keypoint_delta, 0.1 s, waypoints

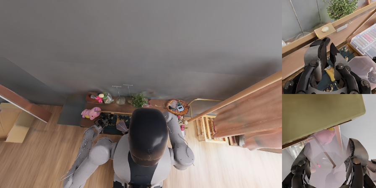R -165 1251 187, -85 51 16, -35 -32 -88, 63. L -264 1075 301, 62 25 75, 77 0 -64, 0. Camera 1316, 1 89 45, 100 -1 0

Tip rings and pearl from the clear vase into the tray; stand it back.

R500500499487487469514513539 L500500500500500500500500500
